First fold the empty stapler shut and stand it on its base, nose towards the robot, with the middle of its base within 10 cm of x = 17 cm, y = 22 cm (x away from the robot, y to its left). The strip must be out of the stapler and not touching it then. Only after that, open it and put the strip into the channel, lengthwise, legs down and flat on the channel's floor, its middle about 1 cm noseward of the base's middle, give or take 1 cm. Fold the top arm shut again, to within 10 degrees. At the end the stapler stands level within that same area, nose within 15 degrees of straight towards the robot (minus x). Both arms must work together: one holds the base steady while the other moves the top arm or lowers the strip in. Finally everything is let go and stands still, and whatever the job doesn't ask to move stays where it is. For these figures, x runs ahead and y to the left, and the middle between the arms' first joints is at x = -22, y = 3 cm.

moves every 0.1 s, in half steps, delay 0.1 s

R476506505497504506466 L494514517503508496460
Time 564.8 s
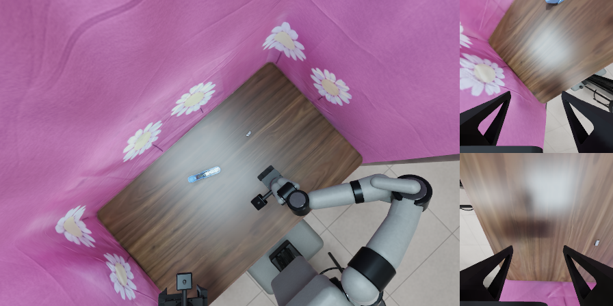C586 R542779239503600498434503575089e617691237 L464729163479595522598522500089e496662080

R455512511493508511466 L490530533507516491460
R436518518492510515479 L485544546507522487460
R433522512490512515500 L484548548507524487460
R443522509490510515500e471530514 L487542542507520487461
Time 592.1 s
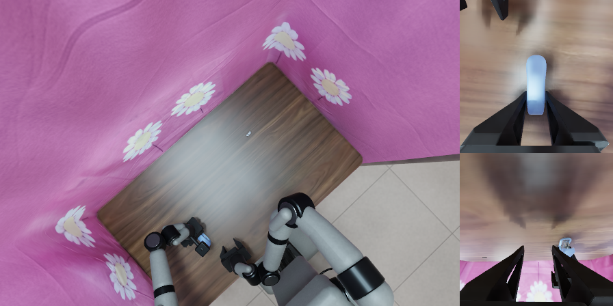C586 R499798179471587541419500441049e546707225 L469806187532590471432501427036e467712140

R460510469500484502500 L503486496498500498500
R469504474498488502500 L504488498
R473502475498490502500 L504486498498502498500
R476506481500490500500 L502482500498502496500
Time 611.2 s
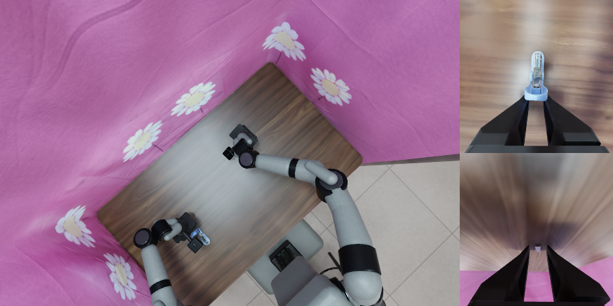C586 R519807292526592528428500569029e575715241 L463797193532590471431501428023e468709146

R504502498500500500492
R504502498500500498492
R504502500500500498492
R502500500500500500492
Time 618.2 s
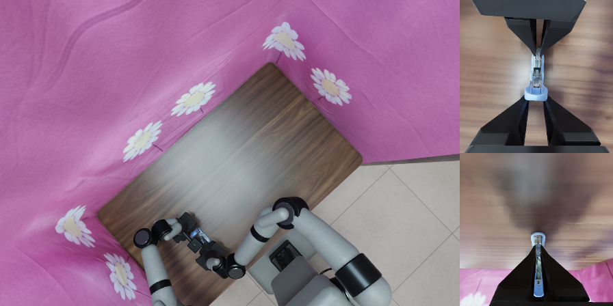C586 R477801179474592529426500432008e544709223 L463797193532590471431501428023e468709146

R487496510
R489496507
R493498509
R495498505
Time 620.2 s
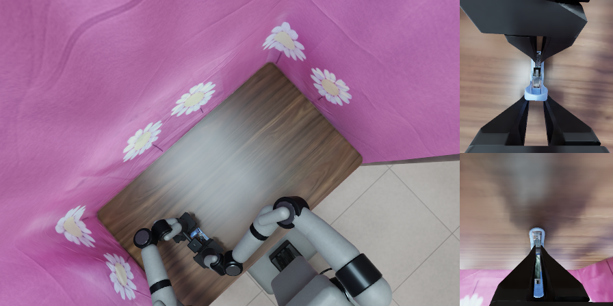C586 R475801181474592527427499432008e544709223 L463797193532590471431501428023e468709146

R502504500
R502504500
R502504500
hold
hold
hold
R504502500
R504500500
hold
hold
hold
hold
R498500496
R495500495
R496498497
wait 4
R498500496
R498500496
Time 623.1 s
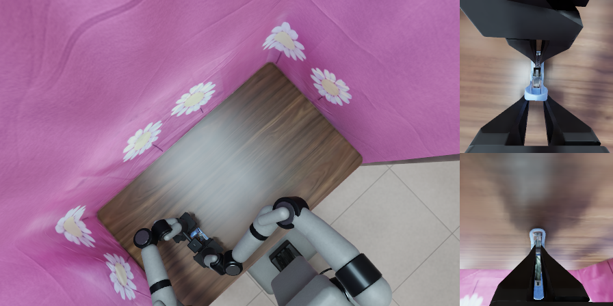C586 R474801181474592528427500432008e544709223 L463797193532590471431501428023e468709146

R500500500500500500535
R500500500500500500522
hold
hold
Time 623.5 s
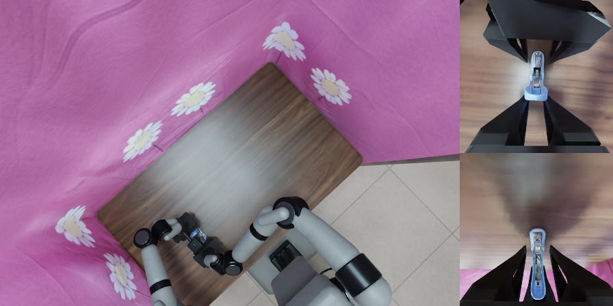C586 R474801181474592528427500432041e544709223 L463797193532590471431501428023e468709146

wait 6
R503504496507500505500
R507508493511500511500
R513516488513500510500
R511514489511500509500
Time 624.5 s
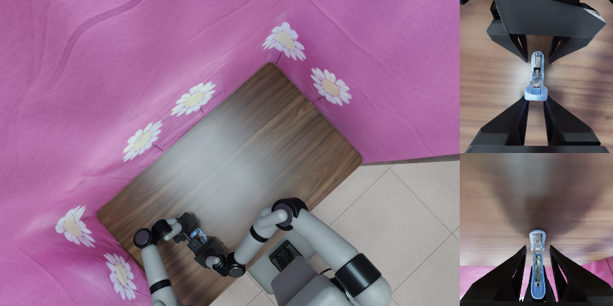C586 R475803181469589533427500432041e543710222 L463797193532590471431501428023e468709146

R507510487507500509500
R502508496505502505500
R502510502504502503500
R500508502
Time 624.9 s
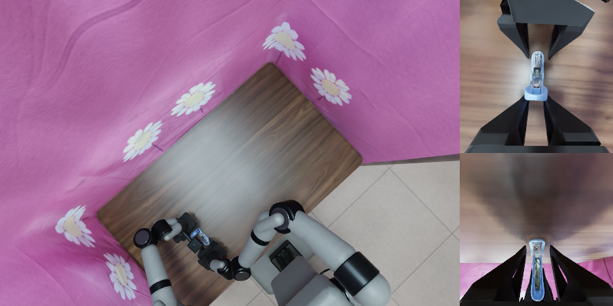C586 R476805179465586537427499432041e541712220 L463797193532590471431501428023e468709146

R502510502
R500506502
R502506500
R502508498
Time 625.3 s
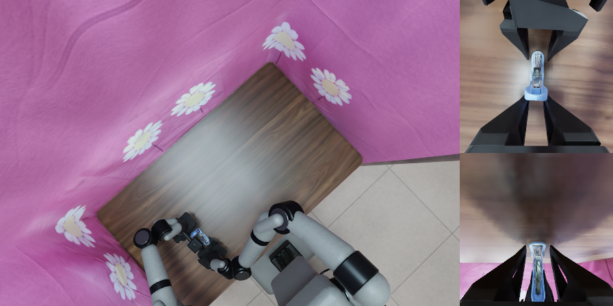C586 R476806179465586538427500432041e541714219 L463797193532590471431501428023e468709146

R500506500502500502495
R500502500502500502495
R502502502500500500492
R502502504500500500492
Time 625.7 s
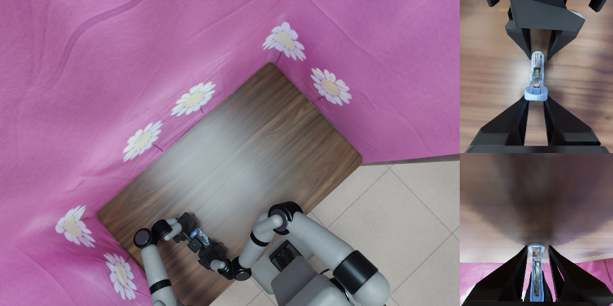C586 R476807179464585538427500432035e541714219 L463797193532590471431501428023e468709146

R502502504500500500492
R502500502500500500492
R502502500500500500492
R500502502500500500495
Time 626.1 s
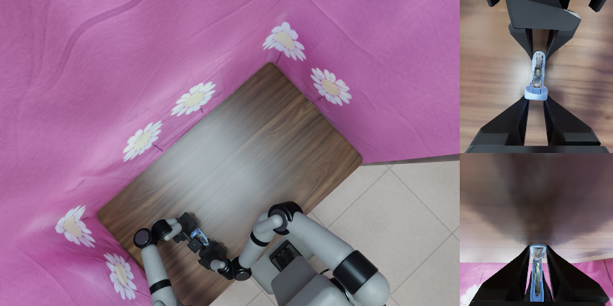C586 R476807179464585538427500432029e541714219 L463797193532590471431501428023e468709146

R502502500500500500495
R502500500500500500506
hold
hold
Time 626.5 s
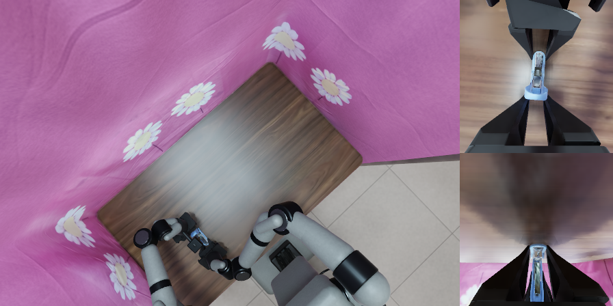C586 R476807179464585538427500432029e541714219 L463797193532590471431501428023e468709146

hold
L503498496500506500500
L507496493500512500500
L513496488498512500500
L516496484498506500500
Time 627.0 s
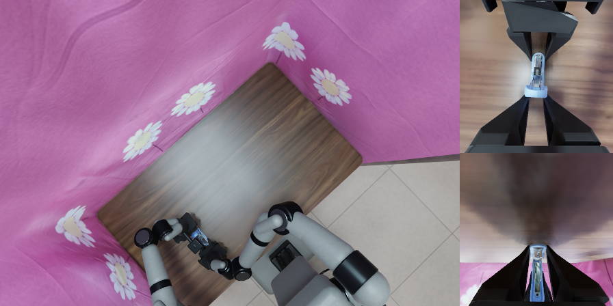C586 R476807179464585538427500432029e541714219 L464796192531590469428501430023e468708146

L518498484
L514498480
L514500480498500498500
L514502482496500497500
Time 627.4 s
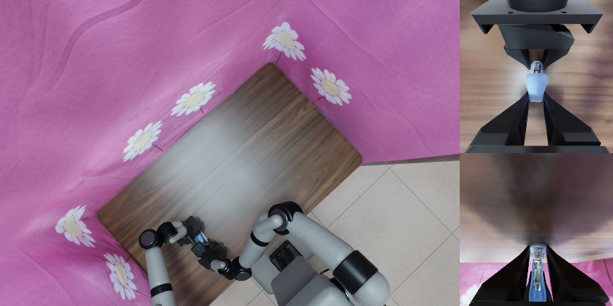C586 R476807179464585538427499432029e541714219 L467797189530590467426500433023e467707142

L514506484495500495500
L516508484495500495500
L516512486497500494500
L516516486497500494500
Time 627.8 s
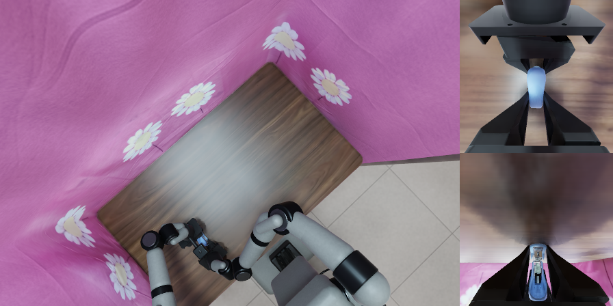C586 R476807178464585538427499432029e541714219 L469797186532588465427500432023e467707142

L515514488
L511514491
L509516493
L509518493
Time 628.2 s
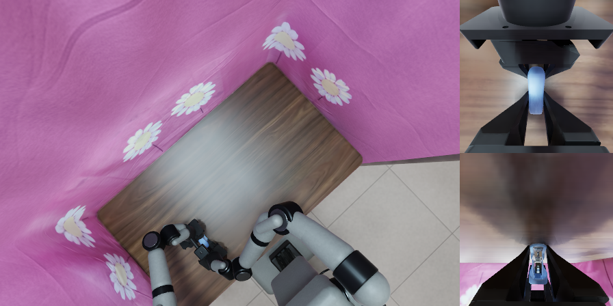C586 R476807178464585538427499431029e541714219 L470800185533587464427500432023e467708141

L507514495
L508512497
L506514497
L505512495
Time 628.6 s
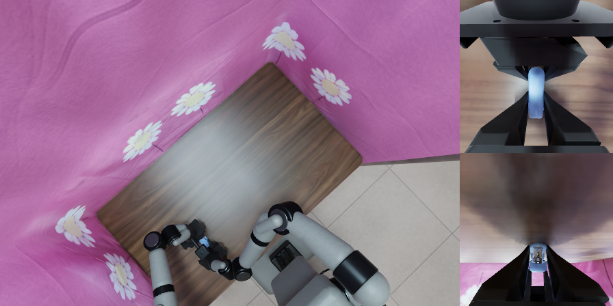C586 R476807178464585538427499432029e541714219 L471801184534587465427500432023e467710141

L505510493
L505508493
L505508493
L505508493
L505508493
L505506495
L505506493
L503506496
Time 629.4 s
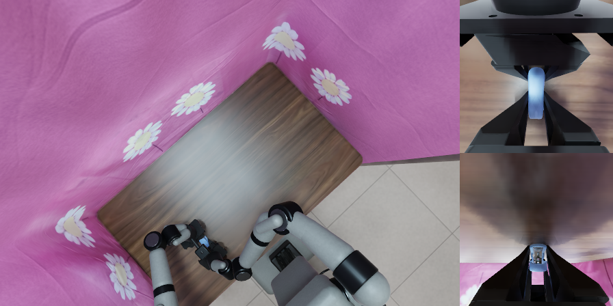C586 R476807178464585538427499432029e541714219 L471802184533587465427501432023e467711141

L503506496
L503504496
L503504496
L502504496
L503504496
L502504498
L502502496
L502502498
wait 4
R500498500500500500514 L502502500498500500523
R500496500 L502502498498500500523
R500500500500500500496 L500500500500500500513
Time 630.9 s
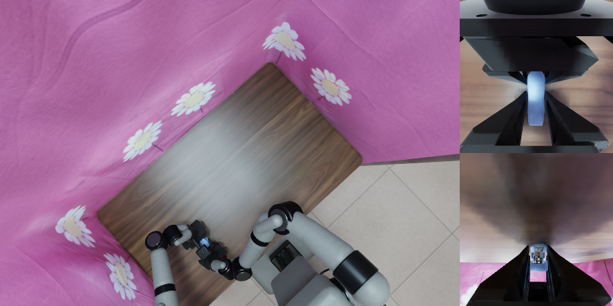C586 R476807179465585539427500432035e541714219 L472804183534586463426500432039e467711141

R500500500500500500490 L500500500500500500500
R500498500500500500494
R503498496 L498498504
R503498494 L497496504
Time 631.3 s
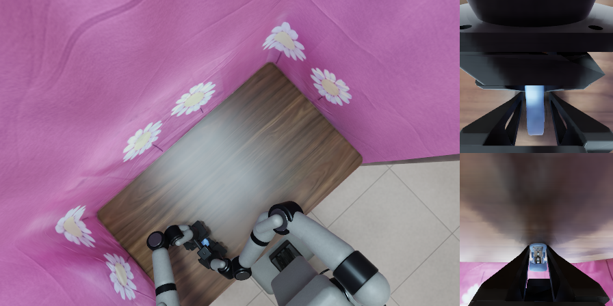C586 R476807180464585539426500432029e541714219 L473805182535586462426500432045e467712141

R503498494 L497496504
R503498494 L497496504
R503494488498498498506 L487468512504500503500
R502490482496496498506 L480440520509500507500
R500492486 L480448520507500507500
R497490488498498502512 L482446516509500509500
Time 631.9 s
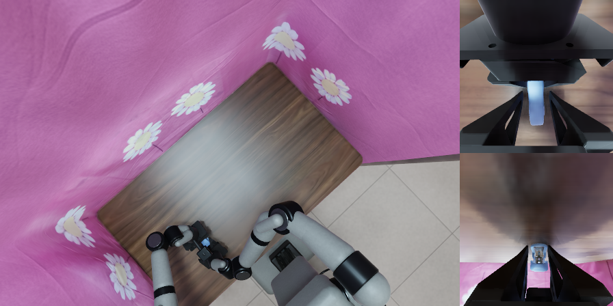C586 R477807180465585539426501432034e541714219 L472799184533588464425500433045e467708139

R497490488498498502512 L489438511509502509500
R497490488498498502507 L489444507507500507500
R509486475 L480444519511498509500
R521484459 L483442522513500508500
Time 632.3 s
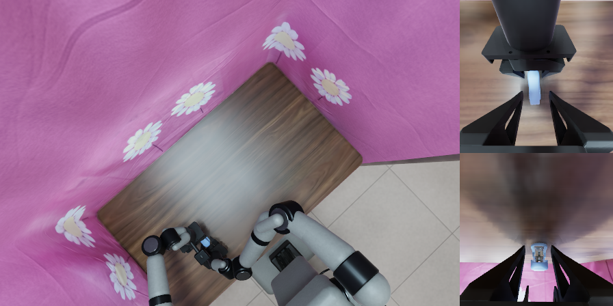C586 R477806179465586538426500433045e541713219 L469790185527591468425499434045e466700136

R534480444500498500500 L490460517509500505500
R534480446 L491480509
R524478445 L501494506
R519482457498498502500 L503494506
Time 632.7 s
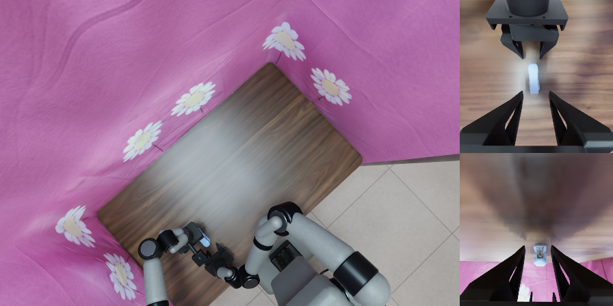C586 R484804172467586539425501434045e540713218 L467784187523593471424499435045e466696134

R518484466 L502496504
R514484466 L503494506
R511486471 L502496504
R507488475
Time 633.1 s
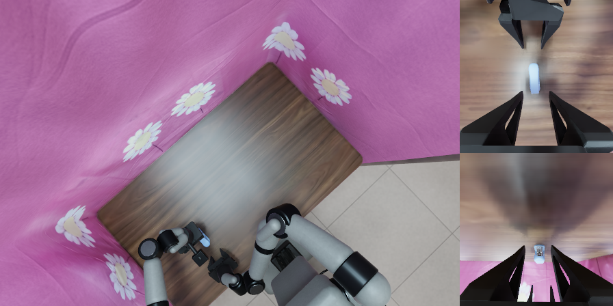C586 R487802168467586539424501435045e539713217 L468784187524593472425499434045e466696134

R505488477
R507488477
R505490477
R505490477
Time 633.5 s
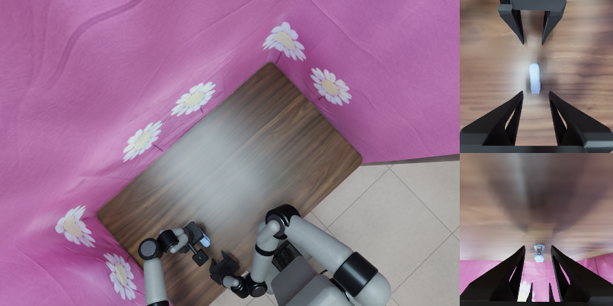C586 R489801167467586539424501435045e539713216 L468784187524593472425500434045e466696134

R506490479
R504490479e488486487
R500492484e489486489
R498492484498494504500
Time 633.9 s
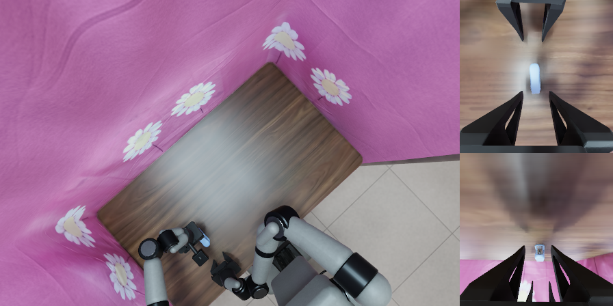C586 R490800166468586540424502435045e538712215 L468784187524593472425500434045e466696134

R498494486
R500496486
R499496490
R499498492
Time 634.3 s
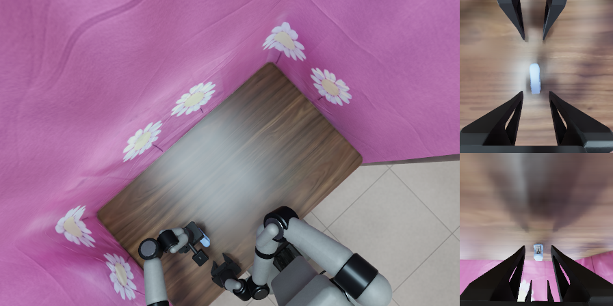C586 R490800164466586539425501434045e537711215 L468784187524593472425500434045e466696134

R500498496
hold
hold
hold
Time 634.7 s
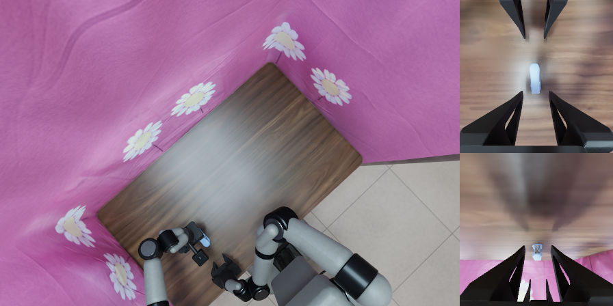C586 R490799164466586539425500433045e537711214 L468784187524593472425500434045e466696134

hold
hold
hold
hold
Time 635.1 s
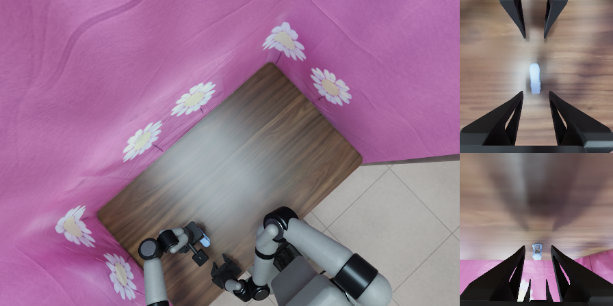C586 R490799164465586539425500433045e537711214 L468784187524593472425500434045e466696134

hold
hold
hold
hold
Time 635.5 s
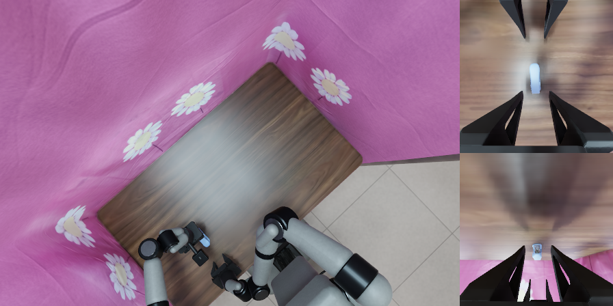C586 R490799164465586539425500433045e537711214 L468784187524593472425500434045e466696134

hold
hold
hold
hold
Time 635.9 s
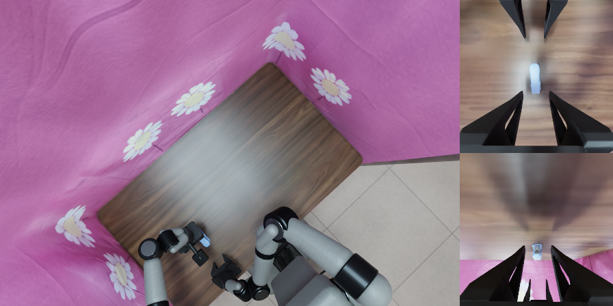C586 R490799164465586539426500433045e537711214 L468784187524593472425500434045e466696134

done
